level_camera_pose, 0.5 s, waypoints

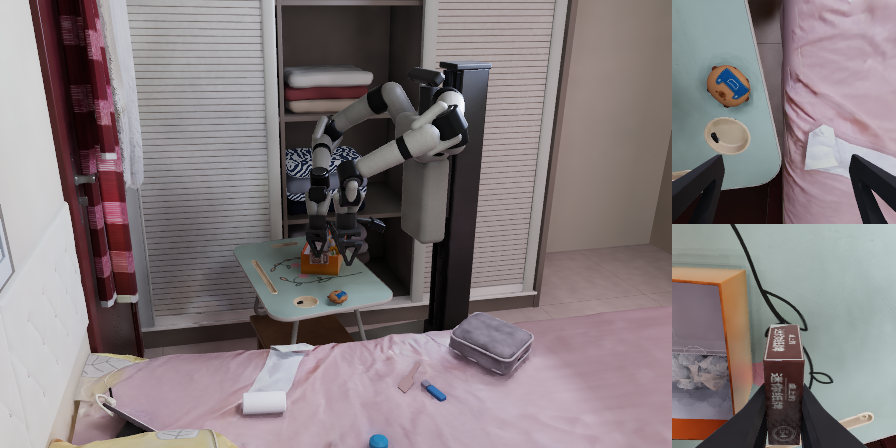R -58 757 1799, 1 100 -2, -10 -2 -99, 18. L 27 668 1565, -1 100 0, 21 0 -98, 79. Camera 851, 0 34 94, 100 0 0
R485689700501600498490498401018 L507667641499600500521500402079

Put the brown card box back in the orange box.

R484680710500600499488499401000 L507667641499600500520500402080
